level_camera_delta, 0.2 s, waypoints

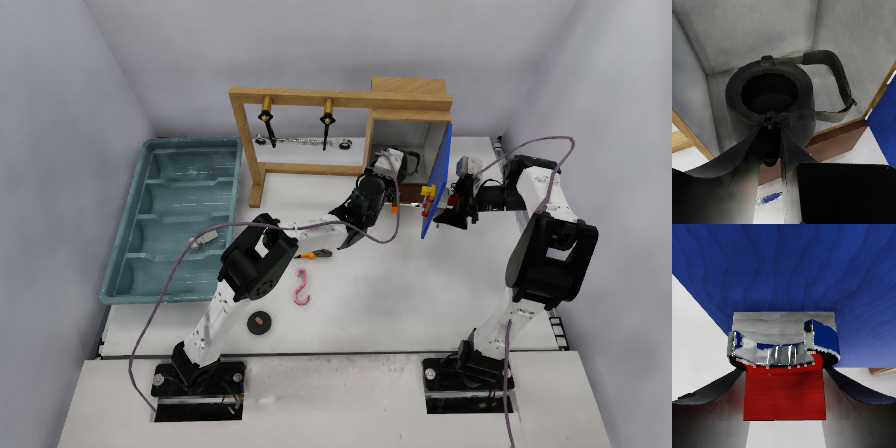R 257 758 515, -91 36 20, 21 0 98, 46. L 144 779 646, 38 6 92, 92 3 -38, 16. Camera 942, 1 85 53, 100 -1 0

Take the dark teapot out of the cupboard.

R500500500500500500455 L505496497503503499484
